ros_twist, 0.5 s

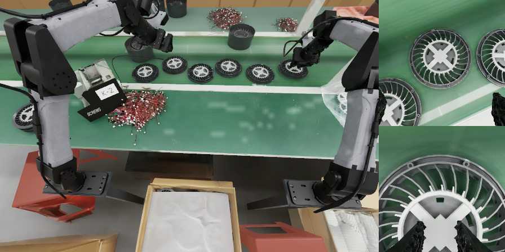R 578 -467 27, 37 -4 -93, -11 -99 -1, 31. L 531 158 156, 55 -25 -80, -41 -91 0, 93. Camera -85 0 557, 50 5 -86, 5 -100 -3

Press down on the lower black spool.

right_twist: {linear: {x: 0.000, y: -0.001, z: -0.016}, angular: {x: 0.00, y: 0.00, z: 0.00}}
right_gripper: {position: 0.000}
left_twist: {linear: {x: 0.000, y: 0.000, z: -0.001}, angular: {x: 0.00, y: -0.01, z: 0.01}}
left_gripper: {position: 0.094}
